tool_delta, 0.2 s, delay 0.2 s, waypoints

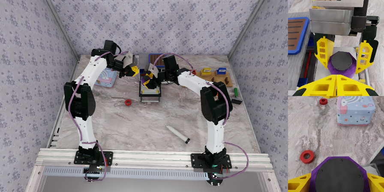R -5 759 578, -85 50 17, 20 0 98, 52. L -57 686 582, 85 52 5, 1 8 -100, 0. Camera 906, -2 85 53, 100 2 0

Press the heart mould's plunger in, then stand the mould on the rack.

R501500499500499499488 L495504504495503493500
